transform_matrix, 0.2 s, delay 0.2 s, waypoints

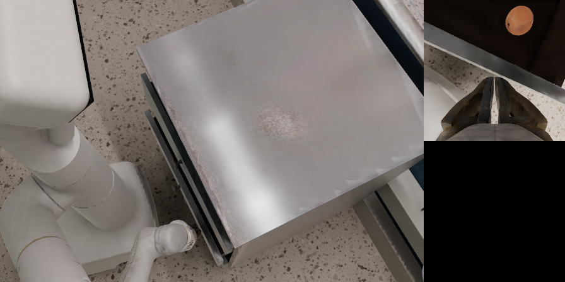R 271 -179 -398, 42 15 -89, 59 -79 15, 0. Camera 264 -400 1003, 9 34 -94, 97 -25 0
matrix: 0.688 0.589 0.423 0.271 0.588 -0.795 0.150 -0.179 0.425 0.145 -0.894 -0.398; gripper: 0.000

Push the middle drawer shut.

matrix: 0.685 0.591 0.426 0.286 0.588 -0.794 0.154 -0.175 0.429 0.145 -0.892 -0.397
